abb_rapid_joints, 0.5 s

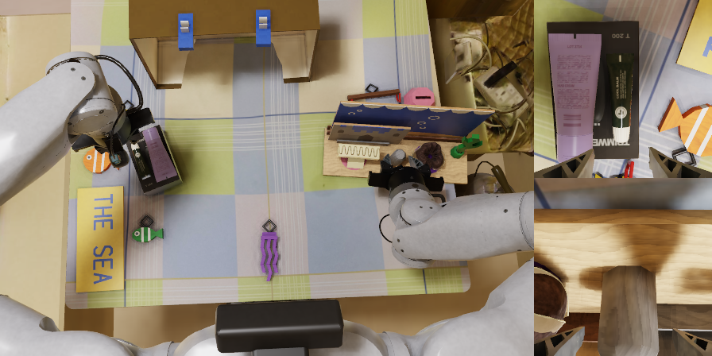R joints -7 -34 -60 -116 -77 36 49, 357 -274 43, 70 -9 -71, 12 99 0, 41. L joints 8 -27 8 -103 15 -29 -74, 383 261 160, 0 0 -100, -33 94 -1, 26. Camera 91 11 1116, 22 -1 -98, -5 -100 0
T_ROB_R: MoveAbsJ [-6.9,-33.8,-59.6,-115.8,-77.0,35.7,48.7], vmax, fine, tool0;
T_ROB_R: g_MoveTo 40.8;
T_ROB_L: MoveAbsJ [7.8,-26.8,8.0,-103.0,14.7,-29.4,-73.9], vmax, fine, tool0;
T_ROB_L: g_MoveTo 25.9;

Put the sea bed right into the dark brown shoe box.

T_ROB_R: MoveAbsJ [-8.4,-35.1,-58.6,-113.4,-75.9,36.0,47.3], vmax, fine, tool0;
T_ROB_R: g_MoveTo 0.0;
T_ROB_L: g_MoveTo 25.6;
